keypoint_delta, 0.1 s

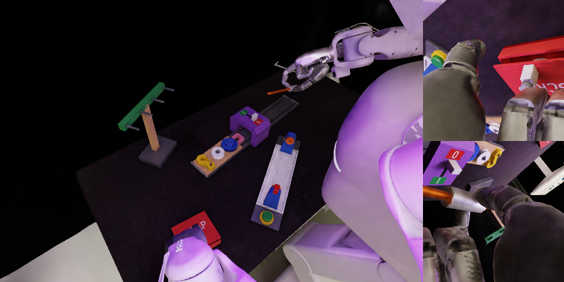R 264 489 667, -42 82 -38, 58 -7 -81, 14, tips -53 -84 193, -47 -102 193, -28 -77 100, -9 -79 93, 10 -87 83. L -13 618 187, 25 97 1, -70 17 69, 60, tips -58 62 199, -56 132 200, -23 75 103, -3 77 97, 16 85 87. Camera 703, 0 75 66, 100 1 0

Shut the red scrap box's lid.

R500500500508499488492501511t500500500i500500500l500500500 L500503498496501503503499497t500500500i500499500l500500500
